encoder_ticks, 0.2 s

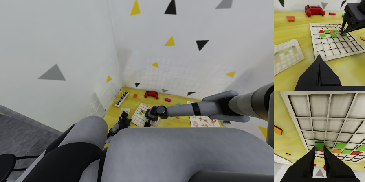R joints -42 35 -92 -104 -61 22 -71, 355 -75 26, 15 -22 -96, 49 86 -12, 23. L joints 33 63 -18 -123 24 -2 -12, 339 115 21, 59 -64 -49, -67 -73 14, 0. Torso joints 678. Base. Camera 63 61 664, 69 0 -72, 0 -100 0
1572,2444,1001,866,1354,2299,1240,23,2428,2767,1847,647,2325,2021,1913,0,678,0,0,2048

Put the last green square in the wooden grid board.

1575,2439,998,867,1352,2304,1235,18,2427,2770,1844,643,2328,2030,1912,0,678,0,0,2048
